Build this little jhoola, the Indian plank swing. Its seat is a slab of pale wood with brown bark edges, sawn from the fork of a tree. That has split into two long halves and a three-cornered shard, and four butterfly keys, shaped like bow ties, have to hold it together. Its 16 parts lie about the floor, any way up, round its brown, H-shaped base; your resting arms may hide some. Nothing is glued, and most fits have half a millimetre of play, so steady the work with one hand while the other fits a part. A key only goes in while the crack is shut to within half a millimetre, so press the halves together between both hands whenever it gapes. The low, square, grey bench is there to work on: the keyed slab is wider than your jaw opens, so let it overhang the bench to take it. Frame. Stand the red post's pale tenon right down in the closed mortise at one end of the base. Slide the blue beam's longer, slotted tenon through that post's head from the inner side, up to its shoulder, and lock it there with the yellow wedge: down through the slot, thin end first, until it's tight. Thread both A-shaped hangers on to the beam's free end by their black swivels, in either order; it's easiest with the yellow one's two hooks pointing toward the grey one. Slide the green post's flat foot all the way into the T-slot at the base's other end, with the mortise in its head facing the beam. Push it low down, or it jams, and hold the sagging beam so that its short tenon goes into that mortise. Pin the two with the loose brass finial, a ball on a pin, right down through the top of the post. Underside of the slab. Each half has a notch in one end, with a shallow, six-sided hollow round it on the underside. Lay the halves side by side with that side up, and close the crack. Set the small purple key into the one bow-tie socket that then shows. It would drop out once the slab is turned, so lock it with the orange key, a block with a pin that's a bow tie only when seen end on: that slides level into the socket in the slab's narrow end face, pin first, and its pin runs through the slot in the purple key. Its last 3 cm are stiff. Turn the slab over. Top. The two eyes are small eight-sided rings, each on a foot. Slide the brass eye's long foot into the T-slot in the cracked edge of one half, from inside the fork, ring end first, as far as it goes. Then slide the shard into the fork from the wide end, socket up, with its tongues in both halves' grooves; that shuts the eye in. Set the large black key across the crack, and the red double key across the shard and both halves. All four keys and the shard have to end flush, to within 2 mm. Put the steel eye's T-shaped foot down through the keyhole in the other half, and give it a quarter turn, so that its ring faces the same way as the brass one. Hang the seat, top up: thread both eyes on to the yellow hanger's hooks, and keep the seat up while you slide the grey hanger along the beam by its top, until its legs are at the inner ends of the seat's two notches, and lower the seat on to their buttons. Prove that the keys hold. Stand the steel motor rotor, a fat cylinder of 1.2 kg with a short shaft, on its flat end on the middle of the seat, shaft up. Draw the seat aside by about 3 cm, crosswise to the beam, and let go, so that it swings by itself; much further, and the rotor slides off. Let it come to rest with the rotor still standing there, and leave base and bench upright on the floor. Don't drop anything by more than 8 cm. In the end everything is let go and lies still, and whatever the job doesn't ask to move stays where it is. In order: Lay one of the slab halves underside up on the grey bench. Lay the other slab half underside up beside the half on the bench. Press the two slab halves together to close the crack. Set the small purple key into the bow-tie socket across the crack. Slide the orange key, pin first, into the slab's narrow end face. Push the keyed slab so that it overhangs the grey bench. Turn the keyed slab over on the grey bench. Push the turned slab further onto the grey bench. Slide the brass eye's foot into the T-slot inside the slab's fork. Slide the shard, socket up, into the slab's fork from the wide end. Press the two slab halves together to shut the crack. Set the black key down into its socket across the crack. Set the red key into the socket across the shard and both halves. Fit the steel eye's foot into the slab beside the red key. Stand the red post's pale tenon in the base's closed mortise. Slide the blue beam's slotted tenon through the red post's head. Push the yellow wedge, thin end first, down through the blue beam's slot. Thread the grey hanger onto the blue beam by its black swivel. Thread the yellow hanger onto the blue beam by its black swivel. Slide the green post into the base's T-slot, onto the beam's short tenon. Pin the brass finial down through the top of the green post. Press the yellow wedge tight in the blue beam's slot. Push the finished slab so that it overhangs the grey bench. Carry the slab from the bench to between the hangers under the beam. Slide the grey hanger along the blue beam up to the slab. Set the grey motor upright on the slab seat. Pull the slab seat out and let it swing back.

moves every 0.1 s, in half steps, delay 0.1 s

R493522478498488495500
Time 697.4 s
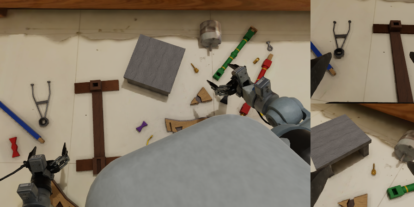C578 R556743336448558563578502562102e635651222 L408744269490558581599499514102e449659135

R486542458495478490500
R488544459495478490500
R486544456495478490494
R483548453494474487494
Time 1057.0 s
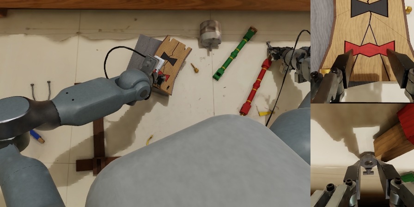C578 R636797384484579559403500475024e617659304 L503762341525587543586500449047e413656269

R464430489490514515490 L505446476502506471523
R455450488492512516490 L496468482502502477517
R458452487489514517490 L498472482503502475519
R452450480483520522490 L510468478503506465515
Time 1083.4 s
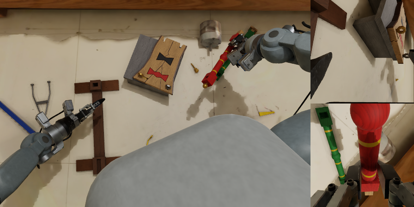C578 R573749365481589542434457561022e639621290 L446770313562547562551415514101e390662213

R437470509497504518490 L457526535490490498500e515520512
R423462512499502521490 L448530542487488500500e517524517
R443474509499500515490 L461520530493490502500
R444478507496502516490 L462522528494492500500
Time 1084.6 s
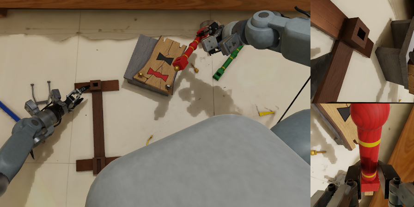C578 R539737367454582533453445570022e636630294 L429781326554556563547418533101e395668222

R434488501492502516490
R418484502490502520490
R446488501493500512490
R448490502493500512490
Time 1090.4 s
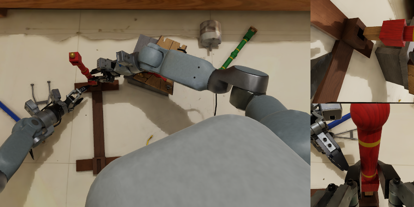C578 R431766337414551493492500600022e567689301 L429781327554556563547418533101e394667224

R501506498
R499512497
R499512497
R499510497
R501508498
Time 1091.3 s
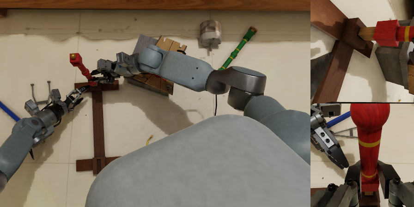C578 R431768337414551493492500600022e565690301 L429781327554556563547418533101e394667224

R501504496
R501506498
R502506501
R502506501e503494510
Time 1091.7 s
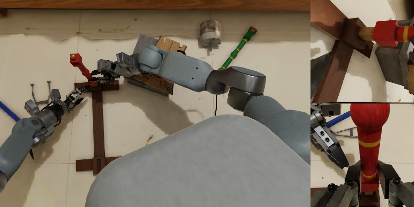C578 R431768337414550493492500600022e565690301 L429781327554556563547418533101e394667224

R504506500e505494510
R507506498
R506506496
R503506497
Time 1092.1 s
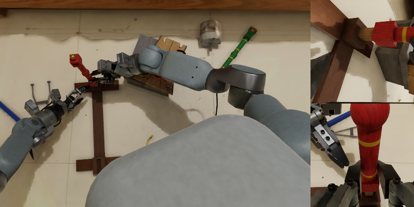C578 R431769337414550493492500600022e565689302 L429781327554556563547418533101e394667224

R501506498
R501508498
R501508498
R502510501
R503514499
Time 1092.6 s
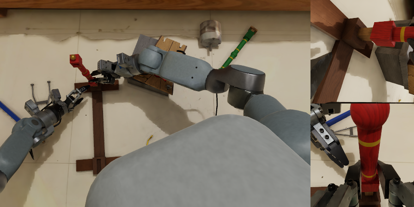C578 R431770337414550493492500600022e565689302 L429781327554556563547418533101e394667224

R503516499
R503512499
R503514499
R503516499
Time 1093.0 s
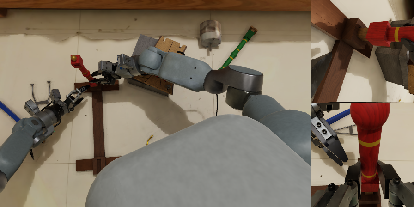C578 R431772337414550493492500600022e563689302 L429781327554556563547418533101e394667224

R503514499e495496507
R503516499e495494507
R503518499
R503516499
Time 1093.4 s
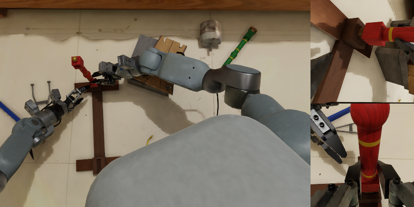C578 R431774337414550493492500600022e562689302 L429781327554556563547418533101e394667224

R503514499
R503516499
R503516499
R503510499
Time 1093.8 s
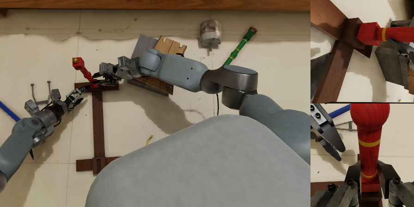C578 R431776337414550493492500600022e560689302 L429781327554556563547418533101e394667224

R503504499
hold
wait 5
R503502499501500498514
R500502500500500500514
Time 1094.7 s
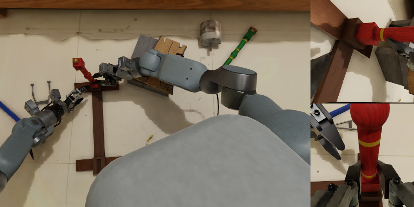C578 R431777337414550493492500600022e560689302 L429781327554556563547418533101e394667224

R500502500500500500512
hold
hold
hold
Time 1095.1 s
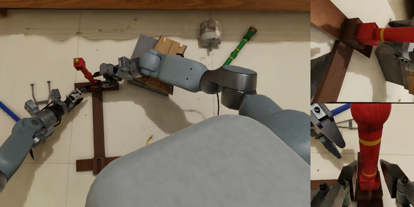C578 R432777337414551493492500600034e561689302 L429781327554556563547418533101e394667224

hold
R516488502
R533478504
R547476507
R545474504
R523482500
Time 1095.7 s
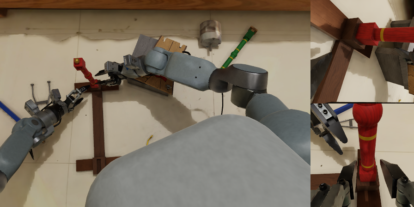C578 R438774338414551493492500600034e568688302 L429781327554556563547418533101e394667224

R507492498
R500498496
hold
hold
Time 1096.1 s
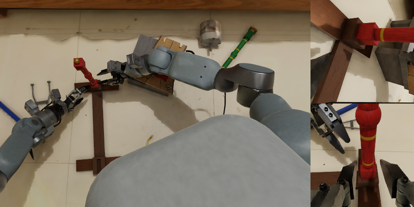C578 R440772337414551493491499600034e571688303 L429781327554556563547418533101e394667224

hold
L471504491495496509490
L442506483491492518490
L430502480490492520492
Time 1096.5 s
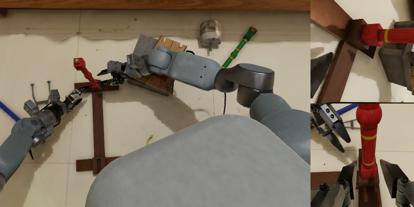C578 R440772337414551493492500600034e571688302 L426782325550560563550421536096e393665223

L435502480490492520486
L436502483490492520488
L439502481491492518491
L437502481490490520486e490488471
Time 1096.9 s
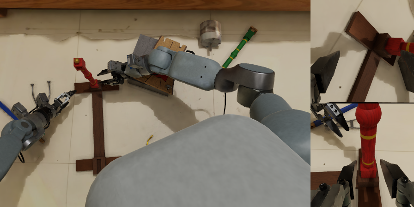C578 R440772337414551493492500600034e571688302 L411783321536571561558432545082e389660218

L436504478490490520488e492490469
L439502481491492518491
L435504480490492520486
L432502481492490521488
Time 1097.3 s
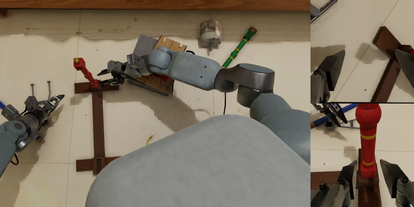C578 R440772337414551493492500600034e571688302 L397785317521579557564445554068e387657214

L435502480490492520491
L436504478490492520488
L432502481490492522490e499500487
L434506477490492520493e500502487
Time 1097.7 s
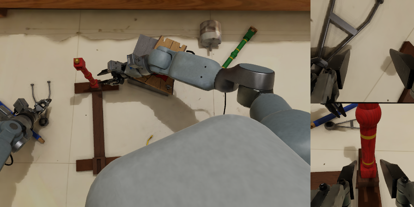C578 R440772337414551493492500600034e571688302 L383786313505585552567459561053e385655212

L437504481491490518500
L430506476490490522500
L429504478490490522500
L429506478490490520500
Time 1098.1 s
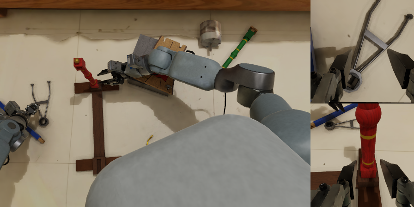C578 R440772337414551493492500600034e571688302 L370787308489588545568473569049e386655211

L431506479490492520500
L437506481490492520500
L460502487493494512500e507512498
L471502491495496509500e507512498
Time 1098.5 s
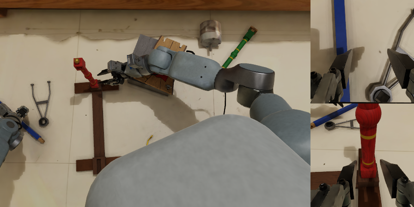C578 R440772337414551493492500600034e571688302 L357788304474589538566487574049e386656213

L468504488497496509500
L468504488497496509500
L473504488495496507500
L479504492495496507500
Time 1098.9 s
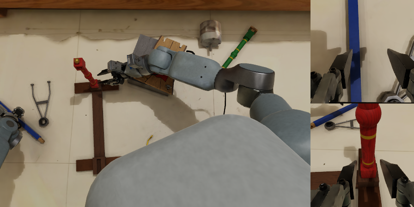C578 R440772337414551493492500600034e571688302 L351788302468588535565493576049e387657213

L481502495498498506500
L484500496498498506500
L483500494496498505500
L487502495496498505500
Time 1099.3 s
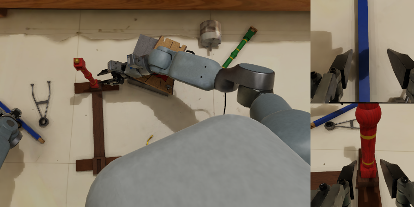C578 R440772337414551493492500600034e571688302 L348789301464587533563497577049e387658214

L486500497
L491500497
L494500498
hold
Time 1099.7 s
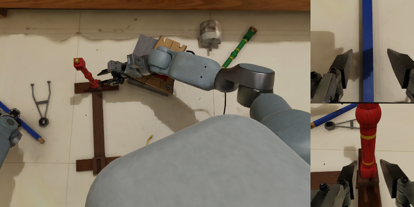C578 R440772337414551493492500600034e571688302 L346789301462587531563499578049e388659215

hold
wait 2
L492518505500500500488
L483534511499500502488
L485532507499500502491
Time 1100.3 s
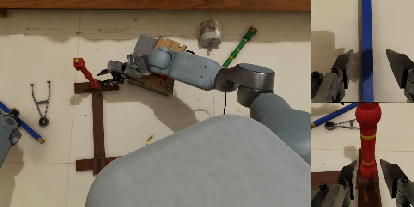C578 R440772337414551493492500600034e571688302 L345791302462587532563499578043e388660217

L483526500499500502493
L481522499499500502494
L487522501
L491516501
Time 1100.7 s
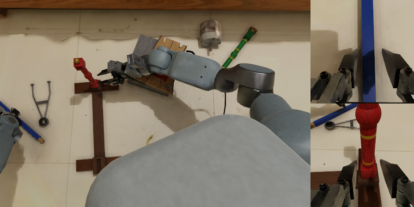C578 R440772337414551493492500600034e571688302 L343796304462587532563499577034e391664221

L492512499
L492512499
L493514502
L493516502
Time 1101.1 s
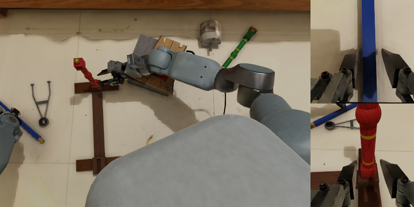C578 R440772337414551493492500600034e571688302 L341799305461587532563500577033e393666224

L493514502
L494508498500498500495
L497502497500498500495
L500502496
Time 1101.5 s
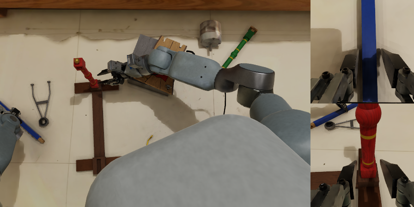C578 R440772337414551493492500600034e571688302 L341801305461587532563500577031e395668226

L499500497
hold
hold
L498500499500500500472
L500500500500500500472
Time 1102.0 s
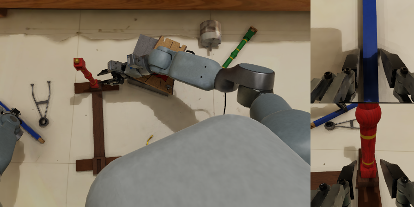C578 R440772337414551493492500600034e571688302 L340801305461587532563500578024e395668226

L500500500500500500482
L500500500500500500483
L500500500500500500483
L500500500500500500483
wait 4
R500464500499500515516 L501468498
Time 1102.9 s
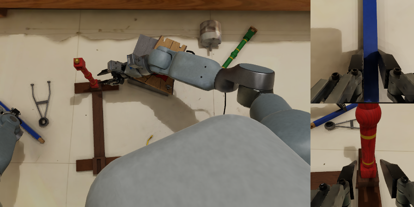C578 R440772337414551493492500600034e572688302 L340801305461587532563500578018e394667225

R502428501497500531516 L503436499
R506414502497500537527 L537426499507506488490
R506416500497500535519 L581438500515512476490
R505426498497500531518 L590454489514514473490
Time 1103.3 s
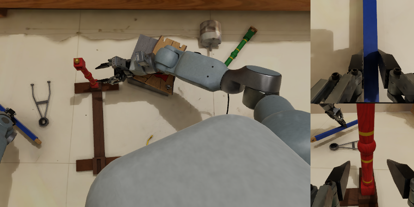C578 R440758338405532493492500600058e576688300 L344790303466587534564495577018e388659217

R505438498497500526510 L582462486514512475490
R503444497497500525505 L573462489513512477490e487472442
R503468499500500513500 L543478493507508486490e496486464
R504458501499500519500 L553464490509508482490
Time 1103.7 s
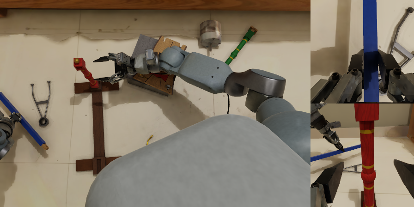C578 R441745338401514492492500600071e578689298 L358782300483588544568478570018e384651203

R504428500497500531500e494516476 L580442485515512471490
R502454501499500521500e492516476 L577438477514512473490
R500488500500502506500 L565450480512510479490
L567454487513510477490
